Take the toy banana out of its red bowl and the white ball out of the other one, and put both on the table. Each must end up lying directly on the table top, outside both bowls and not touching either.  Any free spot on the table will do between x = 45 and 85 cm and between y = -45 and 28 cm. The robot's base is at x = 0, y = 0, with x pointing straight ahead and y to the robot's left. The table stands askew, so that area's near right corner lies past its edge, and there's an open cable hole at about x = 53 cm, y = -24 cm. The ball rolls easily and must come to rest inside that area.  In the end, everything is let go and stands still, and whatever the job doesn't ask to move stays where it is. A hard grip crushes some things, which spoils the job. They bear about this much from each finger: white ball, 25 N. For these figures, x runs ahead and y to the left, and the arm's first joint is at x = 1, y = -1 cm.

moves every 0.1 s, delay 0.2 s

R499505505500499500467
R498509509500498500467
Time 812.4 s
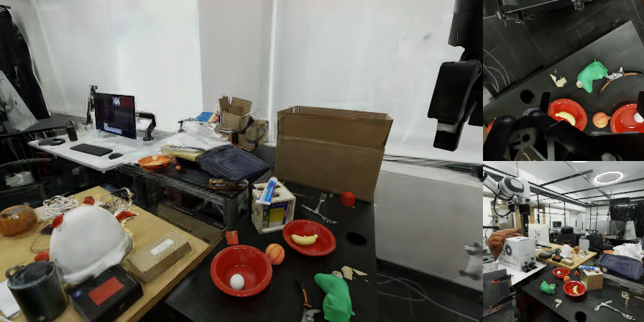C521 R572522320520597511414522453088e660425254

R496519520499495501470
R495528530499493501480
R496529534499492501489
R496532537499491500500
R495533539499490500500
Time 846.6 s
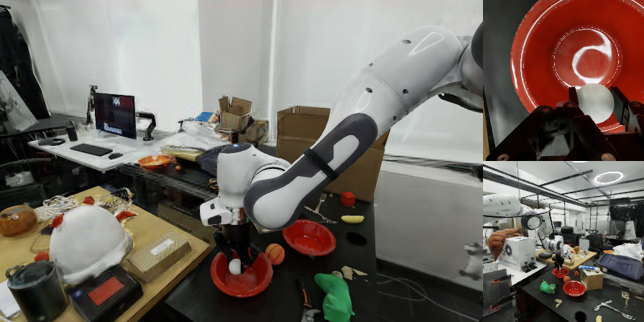C521 R496624364500600502586501449039e590495330

R501499494
R499500494
R498499496
R498499498
R498499499
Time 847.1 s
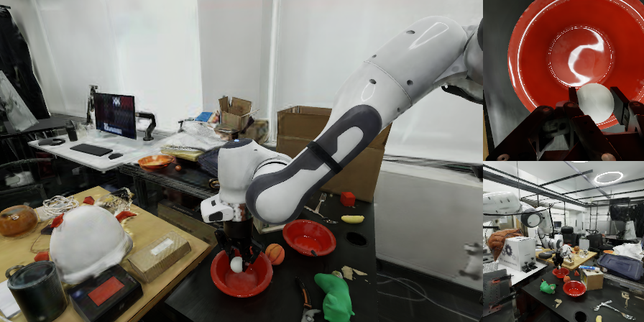C521 R497623362501600501586500449039e591492330

hold
hold
hold
R500495499499504500500
R502489499499509500500
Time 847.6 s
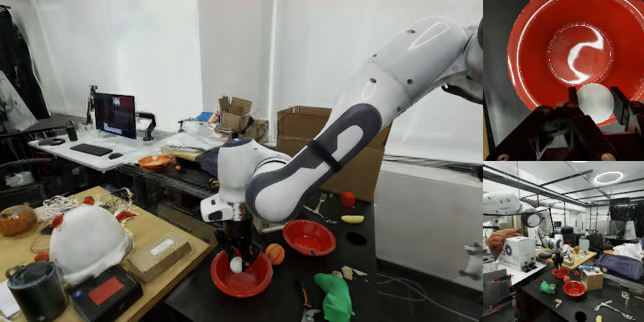C521 R497622362501600500586500448039e591492330

R508484495500516500500
R515482492500521500500
R521484488501524500500
R524488487501525500500
R524492488502526501500
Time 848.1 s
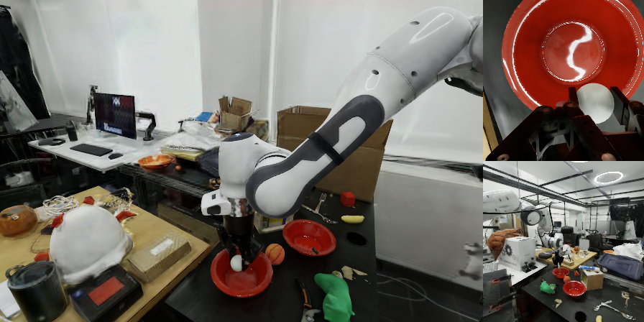C521 R498619360501600499576498435039e592489330

R524494489502526501500
R524496490502526501500
R522496490502527501500
R521496490503527501500
R519496490503527501500
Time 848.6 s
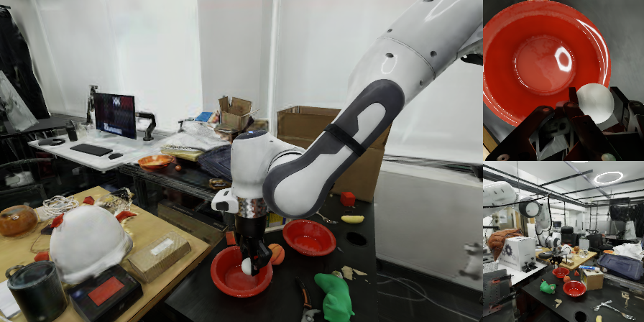C521 R506617355502600497550497413039e594480329

R518496490503526501500
R518496490503526501500
R518497490503526501500
R518498490503526502500
R517501491504526502500
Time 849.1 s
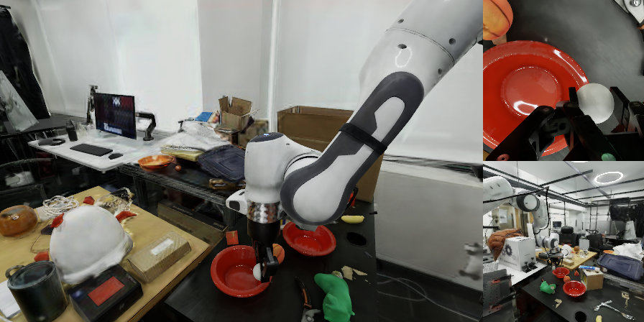C521 R514618350502600497514497401039e594473327

R516503491504527501500
R515507491503527501500
R513510492503526501500
R511515494503526502500
R509518496503526502500
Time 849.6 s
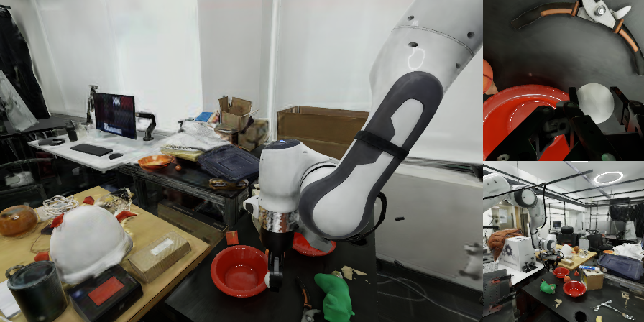C521 R520620346502600497482498402039e594470324

R505524498503522502500
R500528499503517502500
R496530501503512502500
R494529502502507502500
R492526504502503502500
